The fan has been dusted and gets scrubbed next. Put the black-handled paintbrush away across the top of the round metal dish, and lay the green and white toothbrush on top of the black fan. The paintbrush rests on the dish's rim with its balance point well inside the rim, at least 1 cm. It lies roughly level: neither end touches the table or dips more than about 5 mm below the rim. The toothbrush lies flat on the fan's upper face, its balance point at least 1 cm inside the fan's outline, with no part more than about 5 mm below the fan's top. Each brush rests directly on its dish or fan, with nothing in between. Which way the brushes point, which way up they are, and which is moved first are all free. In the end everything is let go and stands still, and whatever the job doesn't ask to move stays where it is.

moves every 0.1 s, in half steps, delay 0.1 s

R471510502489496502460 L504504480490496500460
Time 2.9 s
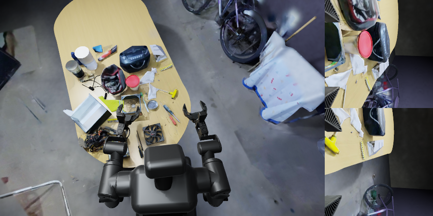C570 R550762360480524595598503520108e569757214 L445769358515529595599497485109e430758213

R442520504479492502460 L507510459480490500460
R439506507483492503460e519510555 L509504459482490498460
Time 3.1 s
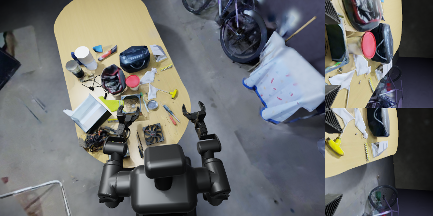C570 R547765359479531593598504521097e569758217 L445770355512534593599496488096e431758213

R439504509483492503460e521510564 L513504460480492496460e490498500
R437514509478490499473 L512506455476490497473e490500508
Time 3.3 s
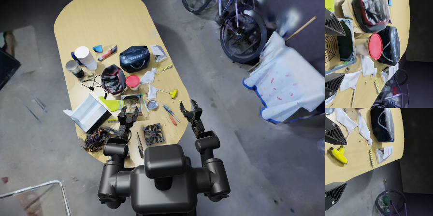C570 R540767360476537590597508523067e570759222 L446772350510541591600494492067e432758212

R441506510481490502484 L504500464483492503484
R438502511483492504494 L506498464484490499493
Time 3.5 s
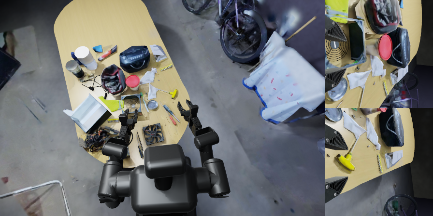C570 R534770360473545585596509526050e569761229 L447773345507549587600494496050e432758213

R434512511479492504500e481504580 L507506457478488497500
R439508509483490504500e490500574 L507498467482490498500e535510526
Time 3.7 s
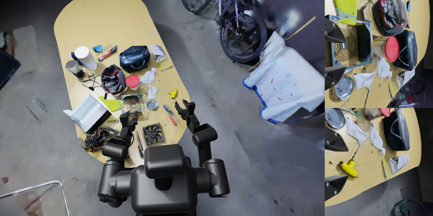C570 R528771360470551581595513527047e567762236 L447774341503556583600493500046e436759214

R448510513484492501500 L507498467482490498500e536510532
R437516509477492501500 L499504459480488500500
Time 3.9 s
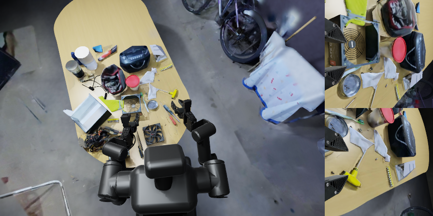C570 R522773361467556576594515529047e564762244 L449775336501562578600493504046e440761217

R435508509481490504500 L503500466484490499500
R440506512483492504500e480486567 L495508464482490500500
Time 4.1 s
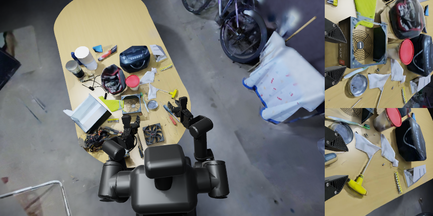C570 R516775361464562570593519531047e559761251 L450775332499567574599493508046e443761221

R434516511481494502500e497482571 L500510461478490499500
R442518512482494500500 L504512462478490499500e390488505
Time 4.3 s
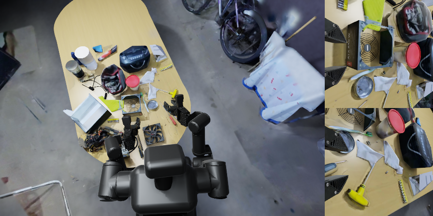C570 R508777362461566564592522532047e557760257 L450775328496572569599494512046e440762223

R441520510482492500500 L508518455478490497500e258440492
R434520511483492503500 L513532431473494500500e193370531
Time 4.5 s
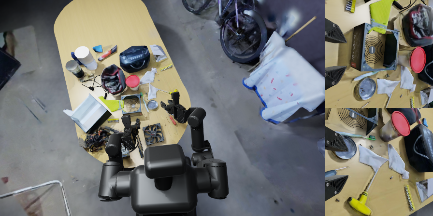C570 R503779363460571558591525532047e556758263 L450775326494575565598492518046e429760224

R430520510485494503500 L515536419471494502500e207312597
R431522508485494501500 L510544406469492504500e267296634
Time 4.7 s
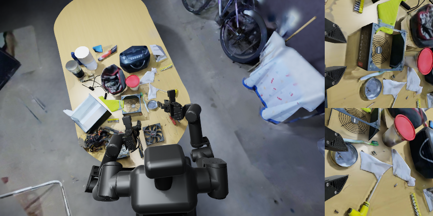C570 R496781364458574553590528533047e555756269 L453776322495579561598491519046e406751227

R429524505488494499500 L492556392466488507500e332310634
R435520507490494500500 L474560392467484509500e394340614
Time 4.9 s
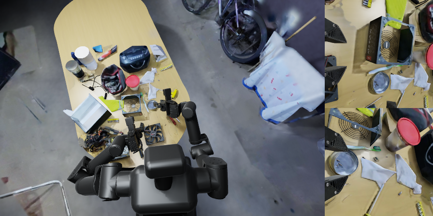C570 R489784364457576548590530533047e554753273 L458778317497582556598490519046e389738237

R459512501494496501500 L463546416476484509500e438378589
R469508504494498499500 L462538429479484510500e462406572
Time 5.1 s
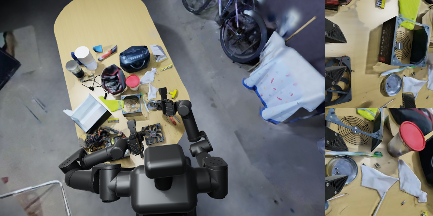C570 R483786365456578545589531534047e553752277 L458781310496586550597492522046e382727247

R465512503494498501500e508482530 L473528443484488509500e482430566
R467510503496496501500e510480529 L485520456489492506500e496446565
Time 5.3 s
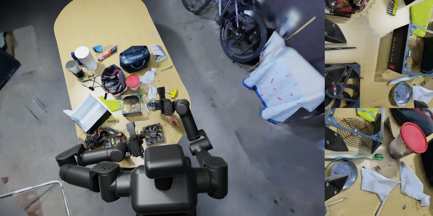C570 R479787365455578543588533533047e553750279 L456785304493589544596495526046e379720254

R481512504497498497500 L492514470493494505500
R483508503496498499500 L500508482495498505500
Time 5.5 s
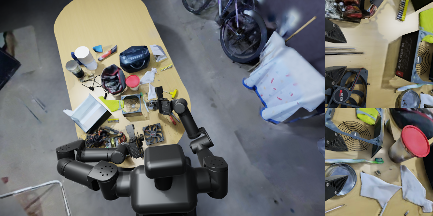C570 R477788365455579541588533534047e554749281 L455787299490591540595497530046e379714261

R481504502e510484521 L503504486
R483504503498498500500e518484522 L502502488498500502500
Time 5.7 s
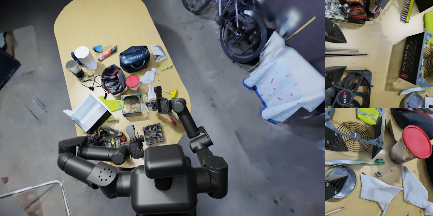C570 R474788365454579540588534534047e554747283 L455788297490592539595498531046e380711267

R493508503 L501504488e514486532
R491506502498500500500 L502506488496500501500
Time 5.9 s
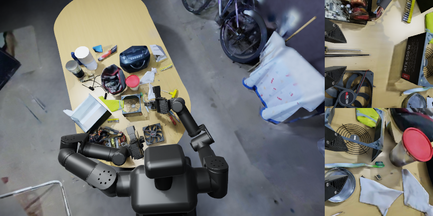C570 R473789365454580539588534534047e555746285 L455788296489592538595499531046e382709271

R487504501496500499500 L502506488
R489502502e511486517 L501502494
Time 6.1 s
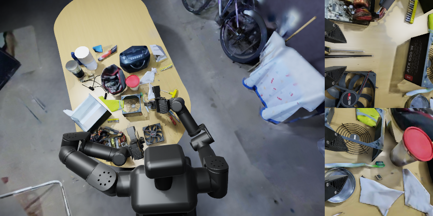C570 R473790366454580538588534533047e555745286 L455789295489592536595499531046e383708274

R494498501e517488514 L501502496e509494516
R507504504 Le509494516
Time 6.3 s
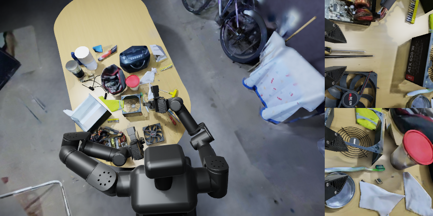C570 R471789365454580537588535533047e555744287 L455789294489593536595499531046e383708274

hold
hold
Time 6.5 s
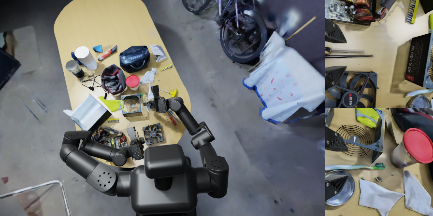C570 R471790365454581538588534534047e556744288 L455789294489593536595500531046e384708276

hold
R494516517502496498478
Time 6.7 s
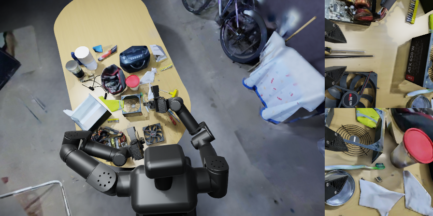C570 R471790366454581538588534534047e556743288 L455789294489593536595500531046e384708276

R485532534505492497478
R482540537506492493484
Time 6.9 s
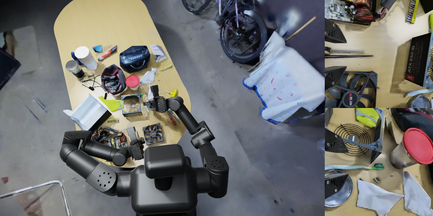C570 R470792368454580538587533536036e555742289 L456789294489593536595500531046e384708276

R476538534503494495494e486458538
R484520519e498468530
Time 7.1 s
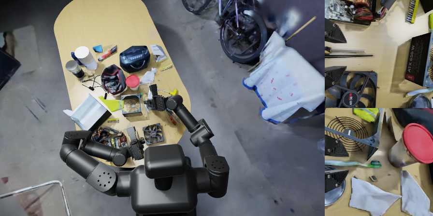C570 R468796372454581538587532538026e554739292 L456789294489593536595500531046e384708276

R495522515503498495500
R485528513
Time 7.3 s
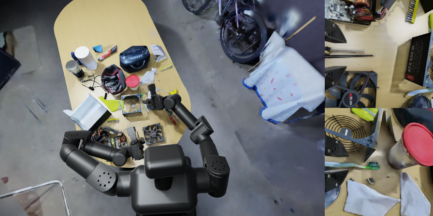C570 R467799374455581538587530539025e553736295 L456789294489593536595500531046e384708276

R478530506
R485514503e493482513
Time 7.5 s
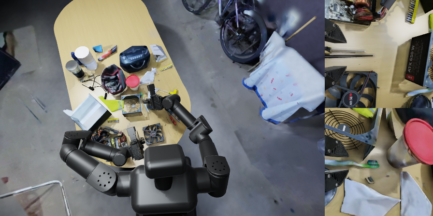C570 R465802375455581538587530539025e551735296 L456789294489593536595500531046e384708276

R489512504e497482514
R496516509
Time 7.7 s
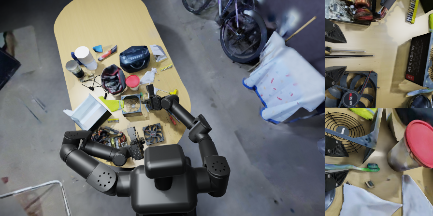C570 R463803375455581538587531539025e550734297 L456789294489593536595500531046e384708276

R493518505
R488512499
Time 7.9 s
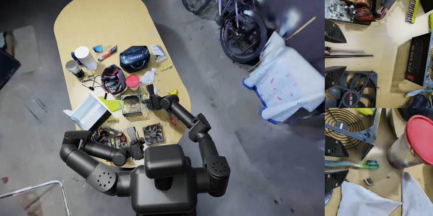C570 R464805376456581538587529539025e550733297 L456789294489593536595500531046e384708276

R490510500
R489510502e492486510
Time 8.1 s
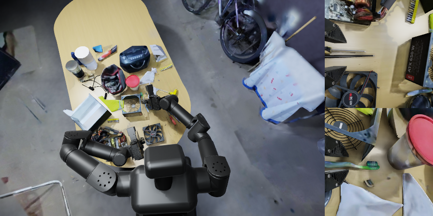C570 R463806376455581538587529539025e548732298 L456789294489593536595500531046e384708276

R487512501e492484510
R499510504
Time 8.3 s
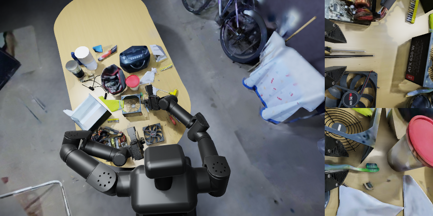C570 R461807376455581538587531539025e548731298 L456789294489593536595500531046e384708276

R502510498
R503510495
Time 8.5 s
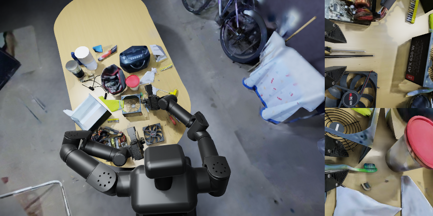C570 R461807377455580539587530540025e547730299 L456789294489593536595500531046e384708276

R503510495
R503508495
R503508495
R503510495
R503508495
R503508495
R503508495
R503508495
R503508495
R503508495
R503508495
R501506494498498498495
R503502495498498498495
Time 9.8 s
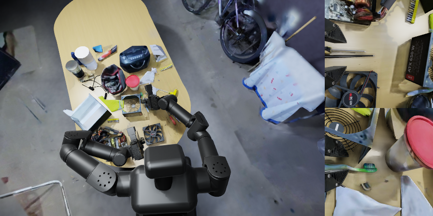C570 R461807377455580539587530540024e547730299 L456789294489593536595500531046e384708276

R501502494498498500490
R501502496500500500490
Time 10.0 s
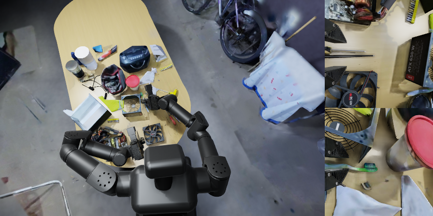C570 R461807377455581538587529540020e547730299 L456789294489593536595500531046e384708276

R501502496500500500491
R498502498500500500493
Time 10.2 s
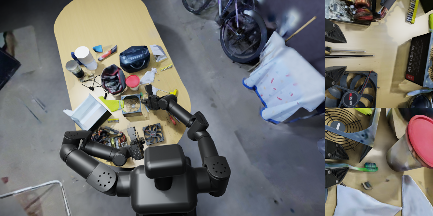C570 R461807377455581538587529540014e547730299 L456789294489593536595500531046e384708276

R498500498500500500494
R498500498498500500495
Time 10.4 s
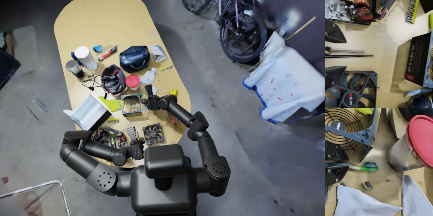C570 R461807377455581538587529540011e547730299 L456789294489593536595500531046e384708276

R498500498500500500495
R498500500500498500495
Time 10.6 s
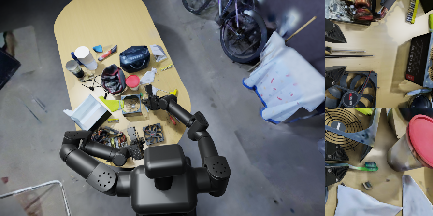C570 R461807377455581538587529540011e547730299 L456789294489593536595500531046e384708276

R500500500500498500505
hold
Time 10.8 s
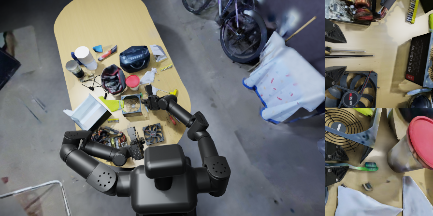C570 R461807377455581538587530540011e547730299 L456789294489593536595500531046e384708276

hold
hold
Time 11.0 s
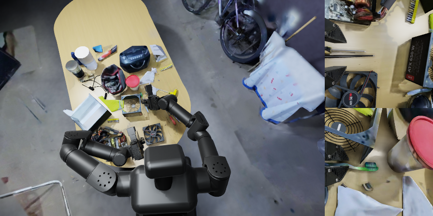C570 R461807377455581538587530540011e548730299 L456789294489593536595500531046e384708276

R511480498
R522460494
R537438479
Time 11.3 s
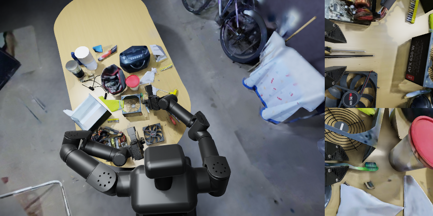C570 R463806375456582537587528541011e550730299 L456789294489593536595500531046e384708276

R547430461
R540450447501496504500
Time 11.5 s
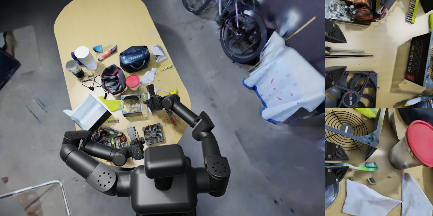C570 R467800372456582537587528541011e557732298 L456789294489593536595500531046e384708276

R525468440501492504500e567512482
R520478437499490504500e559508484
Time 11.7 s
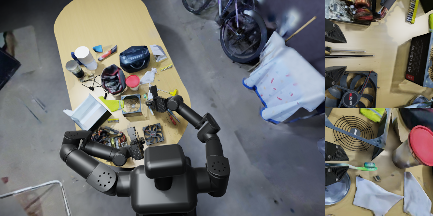C570 R471795366455581537586529542009e565734296 L456789294489593536595500531046e384708276

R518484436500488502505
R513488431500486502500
